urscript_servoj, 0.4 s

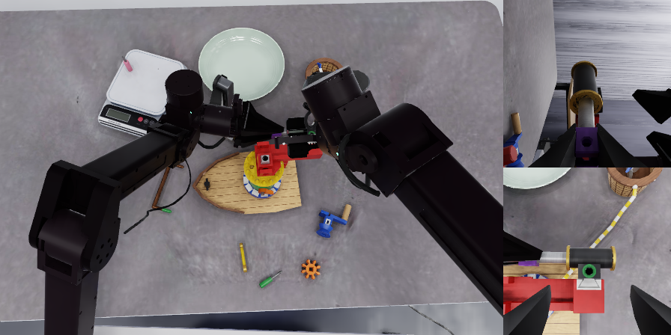R joints 32 103 98 -57 12 24, 394 -103 194, 47 7 -88, 9 -100 -3, 58. L joints -20 136 89 35 79 -79, 427 -36 129, -18 -98 -2, 3 -3 100, 14. Camera 148 13 748, 32 0 -95, 0 -100 0
servoj([0.5666, 1.8037, 1.7056, -0.9887, 0.2135, 0.4211]) # right
rq_move(86) # right
servoj([-0.3578, 2.3793, 1.5609, 0.6149, 1.3806, -1.3738]) # left
rq_move(215) # left

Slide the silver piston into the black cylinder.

rq_move(88) # right
servoj([-0.3619, 2.3655, 1.5831, 0.4750, 1.3784, -1.2839]) # left
rq_move(255) # left
